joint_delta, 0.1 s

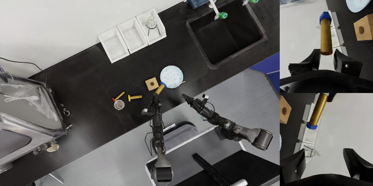R joints 34 91 -40 16 -41 68, 396 -80 247, 92 38 -9, 0 22 98, 61. L joints -25 106 -56 1 -33 -79, 480 82 207, 89 -41 -19, -8 27 -96, 26. Camera 461 208 1237, 8 -4 -100, -45 -89 0

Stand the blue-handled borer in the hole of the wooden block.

R523542449510453546499 L485481535504411444474
